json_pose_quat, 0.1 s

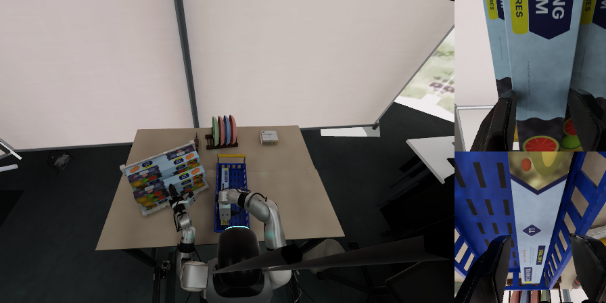R 331 35 106, 35 0 -94, 1 100 1, 48. L 361 276 177, 90 43 -4, -3 -2 -100, 39. Camera -87 48 1020, 62 -3 -79, -3 -100 2
{"right": {"position": [0.331, 0.035, 0.106], "rotation": [0.180, 0.008, 0.984, 0.002], "gripper": 0.048}, "left": {"position": [0.361, 0.276, 0.177], "rotation": [0.586, -0.609, 0.385, -0.372], "gripper": 0.039}}

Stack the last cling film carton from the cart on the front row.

{"right": {"position": [0.335, 0.031, 0.100], "rotation": [0.185, 0.009, 0.983, -0.007]}, "left": {"position": [0.370, 0.277, 0.181], "rotation": [0.595, -0.599, 0.387, -0.370], "gripper": 0.027}}
